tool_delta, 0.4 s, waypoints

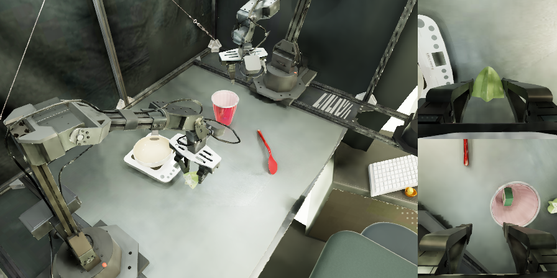R 106 581 843, -1 100 -1, -97 -1 -23, 43. L -47 678 508, 1 100 1, 80 -1 -60, 42. Camera 751, 0 72 69, 100 0 0

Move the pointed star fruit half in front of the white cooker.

R500500500500500500501 L499503529500500500484
